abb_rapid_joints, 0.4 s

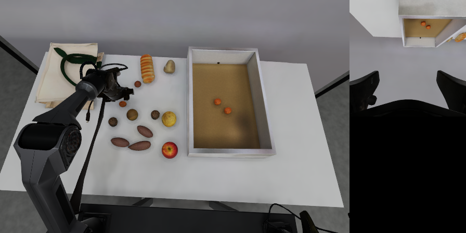R joints -3 2 -30 1 60 -3, 107 -295 328, 90 4 -43, -5 100 -1, 99. L joints -2 134 -98 7 47 -16, 490 308 64, 18 4 -98, -19 98 1, 50. Camera 160 47 758, 35 2 -94, 6 -100 0
T_ROB_R: MoveAbsJ [-3.4,2.3,-30.3,1.3,60.1,-3.2], vmax, fine, tool0;
T_ROB_R: g_MoveTo 99.4;
T_ROB_L: MoveAbsJ [-2.2,134.3,-97.6,6.7,46.9,-15.8], vmax, fine, tool0;
T_ROB_L: g_MoveTo 49.9;

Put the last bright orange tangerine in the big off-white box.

T_ROB_L: MoveAbsJ [-1.8,135.5,-97.2,5.8,46.5,-14.5], vmax, fine, tool0;
T_ROB_L: g_MoveTo 50.9;
